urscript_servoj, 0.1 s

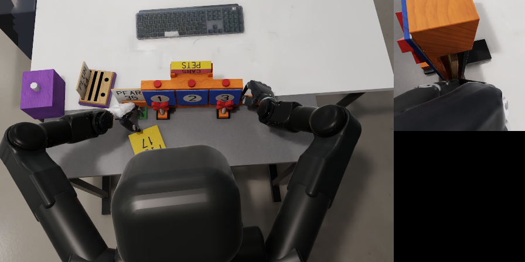R joints -84 -46 124 5 81 11 -37, 528 -181 61, 15 59 -79, 97 -24 0, 0, tips -21 100 163, -22 127 170, -27 102 120, -46 104 116, -64 103 111. L joints -84 45 -120 4 -54 14 11, 446 175 32, -27 -47 -84, 96 -7 -27, 54, tips -6 82 167, -6 152 177, 7 100 122, 26 105 118, 44 108 116. Camera 55 -34 1146, 31 1 -95, -2 -100 -2
servoj([-1.4601, -0.8016, 2.1622, 0.0931, 1.4224, 0.1935, -0.6442]) # right
rq_move(255) # right
set_thumb([-0.021, 0.100, 0.163]) # right
set_index([-0.022, 0.127, 0.170]) # right
set_middle([-0.027, 0.102, 0.120]) # right
set_ring([-0.046, 0.104, 0.116]) # right
set_little([-0.064, 0.103, 0.111]) # right
servoj([-1.4655, 0.7825, -2.0977, 0.0621, -0.9383, 0.2396, 0.2000]) # left
rq_move(106) # left
set_thumb([-0.006, 0.082, 0.167]) # left
set_index([-0.006, 0.152, 0.177]) # left
set_middle([0.007, 0.100, 0.122]) # left
set_ring([0.026, 0.105, 0.118]) # left
set_little([0.044, 0.108, 0.116]) # left

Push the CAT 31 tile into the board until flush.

servoj([-1.4671, -0.7951, 2.1764, 0.0943, 1.4241, 0.1775, -0.6340]) # right
servoj([-1.4625, 0.7835, -2.0997, 0.0598, -0.9361, 0.2399, 0.2030]) # left
rq_move(90) # left
set_thumb([-0.006, 0.082, 0.166]) # left
set_index([-0.006, 0.151, 0.177]) # left
